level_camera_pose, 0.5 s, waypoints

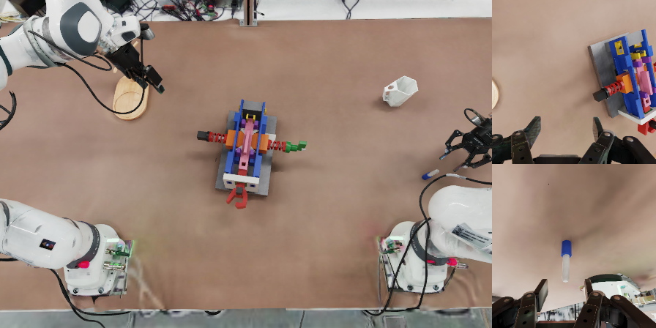R 688 934 342, -54 70 -46, 65 0 -76, 50. L -290 768 528, 33 94 -12, 82 -35 -45, 70. Camera 1039, 0 94 34, 100 0 0
R672733336446570454565500424050 L428692382533594488582465455070

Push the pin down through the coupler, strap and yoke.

R666743331442570459557500418050
